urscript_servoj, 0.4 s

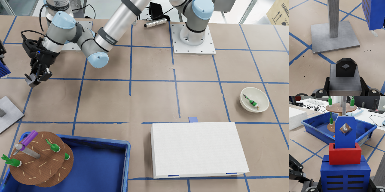R joints 16 -101 131 -85 -35 230, 405 -523 208, 70 52 -48, 60 -80 0, 63. L joints -146 -137 -82 -5 92 -3, 382 -428 99, 43 -58 -69, -80 -60 0, 45. Camera 878 10 813, -50 6 -86, 2 100 6
servoj([0.2744, -1.7698, 2.2849, -1.4893, -0.6088, 4.0109]) # right
rq_move(73) # right
servoj([-2.5546, -2.3898, -1.4357, -0.0892, 1.6110, -0.0457]) # left
rq_move(124) # left

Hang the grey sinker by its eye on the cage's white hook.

servoj([0.2955, -1.7353, 2.3057, -1.5032, -0.5552, 3.9880]) # right
rq_move(189) # right
rq_move(240) # left
